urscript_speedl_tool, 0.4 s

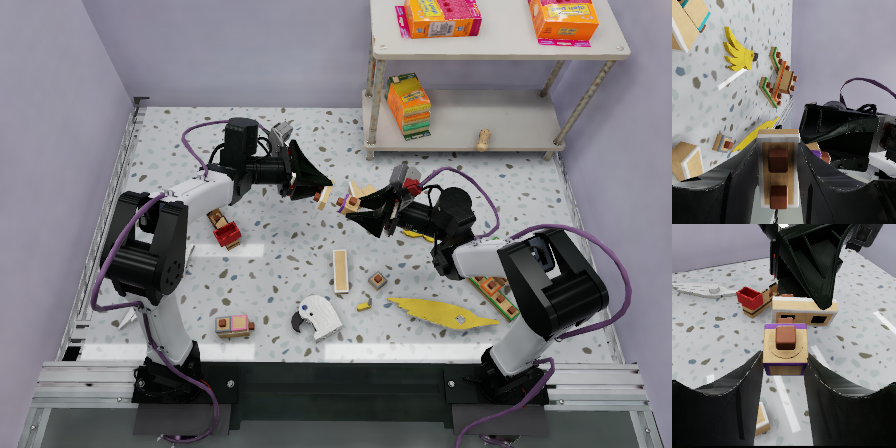R 42 787 483, -95 -6 32, 32 2 95, 31. L -21 796 543, 92 32 22, 32 -95 1, 31. Camera 961, 0 87 49, 100 -1 0

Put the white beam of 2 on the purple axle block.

speedl(in_tool([0.000, -0.001, 0.001, 0.00, 0.00, 0.00]), a=5) # right
rq_move(255) # right
speedl(in_tool([-0.003, 0.000, 0.006, -0.01, -0.01, 0.00]), a=5) # left
rq_move(255) # left
